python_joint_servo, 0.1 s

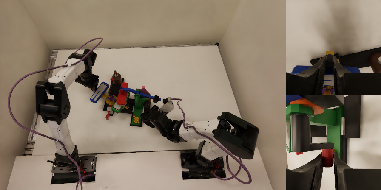R joints 59 78 22 21 29 73, 220 -38 70, 78 37 -50, -12 -70 -71, 16. L joints -11 115 93 -64 -13 -74, 385 236 87, 13 21 -97, 89 -46 2, 13. Camera -169 -24 945, 51 -1 -86, -4 -100 -1
right.servo_j([1.032, 1.370, 0.384, 0.374, 0.501, 1.282])
right.gripper.move(0.016)
left.servo_j([-0.199, 2.001, 1.628, -1.116, -0.232, -1.288])
left.gripper.move(0.013)

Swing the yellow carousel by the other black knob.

right.gripper.move(0.014)
left.servo_j([-0.194, 1.942, 1.548, -1.141, -0.250, -1.461])
left.gripper.move(0.008)
